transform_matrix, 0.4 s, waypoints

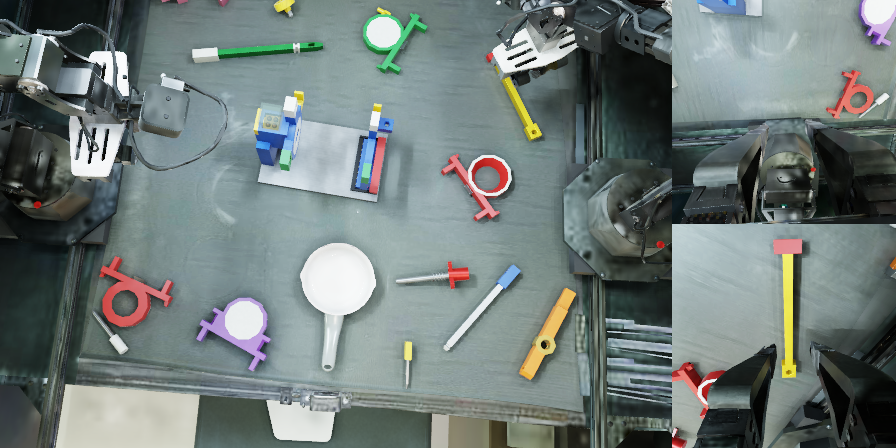R 225 -295 75, 2 -1 -100, 45 -89 2, 30. L -2 271 262, 0 -12 -99, -100 0 0, 32. Camera -272 -11 1031, 23 1 -97, 7 -100 0
right matrix: 0.892 0.451 0.023 0.225 0.451 -0.893 -0.010 -0.295 0.016 0.020 -1.000 0.075; gripper: 0.030
left matrix: 0.000 -1.000 0.002 -0.002 -0.992 0.000 -0.125 0.271 0.125 -0.002 -0.992 0.262; gripper: 0.032

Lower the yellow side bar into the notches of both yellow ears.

right matrix: 0.895 0.446 0.004 0.223 0.446 -0.895 -0.001 -0.293 0.003 0.003 -1.000 0.071
left matrix: 0.001 -1.000 0.001 -0.001 -0.991 -0.001 -0.134 0.271 0.134 -0.001 -0.991 0.263
